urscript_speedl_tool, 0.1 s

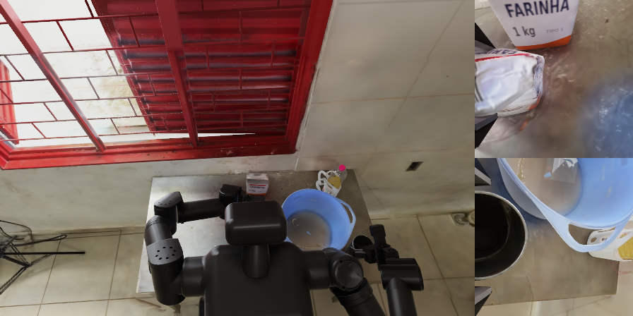R 521 1245 380, -12 82 56, 98 0 22, 107. L 7 1323 623, 15 94 30, -18 32 -93, 72. Camera 1392, -1 83 56, 100 1 0

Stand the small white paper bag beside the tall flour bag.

speedl(in_tool([0.001, -0.003, 0.019, 0.00, 0.00, 0.00]), a=5) # right
rq_move(1) # right
speedl(in_tool([0.002, 0.000, 0.005, 0.00, 0.00, 0.00]), a=5) # left
rq_move(181) # left
